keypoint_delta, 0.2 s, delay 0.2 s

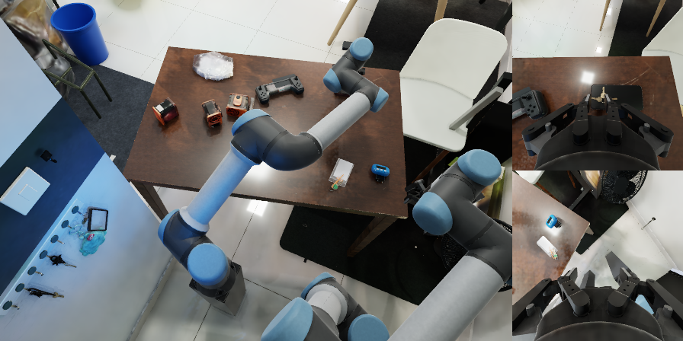R 447 891 311, -2 100 -2, 40 -1 -92, 85. L 375 1091 1004, 6 91 42, 99 1 -16, 28. Camera 1195, 0 89 45, 100 0 0

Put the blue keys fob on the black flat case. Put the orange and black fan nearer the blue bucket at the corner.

L377448482509510473491507487
